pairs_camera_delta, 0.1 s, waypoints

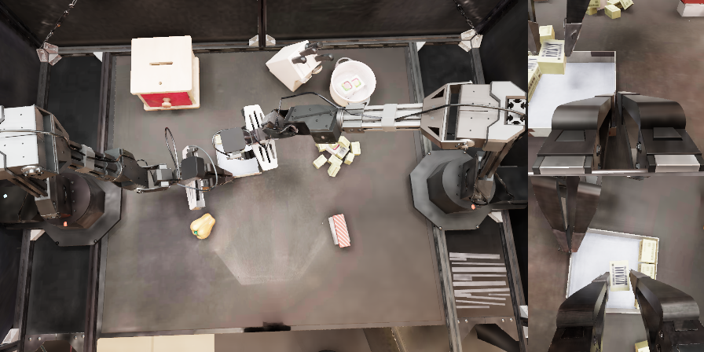R -62 -66 888, -57 20 80, -30 -95 3, 19. L -90 1 911, 89 -4 45, 15 96 -22, 1. Camera 917, 0 -22 -98

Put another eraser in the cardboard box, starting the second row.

R: position x=-19 y=-6 z=-1 rotation rx=+0.9 ry=-1.5 rz=+1.3 grip=-14 | L: position x=-1 y=+0 z=+1 rotation rx=+0.4 ry=-0.3 rz=+0.5 grip=-1
